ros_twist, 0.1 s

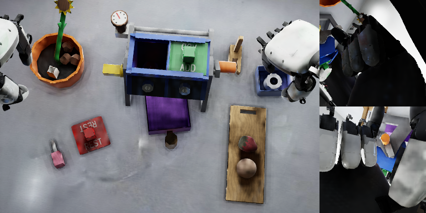R 541 -179 69, -32 42 -85, -82 -57 3, 40, tips 43 106 69, 46 41 75, 27 74 5, 40 74 -9, 51 73 -27. L 456 279 191, 2 -70 -71, 100 2 0, 37, tips 35 -104 70, 35 -42 72, 12 -75 5, 24 -76 -10, 38 -78 -26. Camera 229 24 890, 27 3 -96, 11 -99 0

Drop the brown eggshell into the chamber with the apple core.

right_twist: {linear: {x: -0.247, y: 0.056, z: -0.032}, angular: {x: -0.06, y: 0.17, z: 1.18}}
right_gripper: {position: 0.052}
right_thumb: {thumb_x: -0.002, thumb_y: 0.015, thumb_z: 0.002}
right_index: {index_x: 0.000, index_y: 0.000, index_z: 0.000}
right_middle: {middle_x: 0.000, middle_y: 0.000, middle_z: 0.000}
right_ring: {ring_x: 0.000, ring_y: 0.000, ring_z: 0.000}
right_little: {little_x: 0.000, little_y: 0.000, little_z: 0.000}
left_twist: {linear: {x: 0.000, y: 0.000, z: 0.000}, angular: {x: 0.00, y: 0.00, z: 0.00}}
left_gripper: {position: 0.043}
left_thumb: {thumb_x: 0.000, thumb_y: 0.000, thumb_z: 0.000}
left_index: {index_x: 0.000, index_y: 0.000, index_z: 0.000}
left_middle: {middle_x: 0.000, middle_y: 0.000, middle_z: 0.000}
left_ring: {ring_x: 0.000, ring_y: 0.000, ring_z: 0.000}
left_little: {little_x: 0.000, little_y: 0.000, little_z: 0.000}
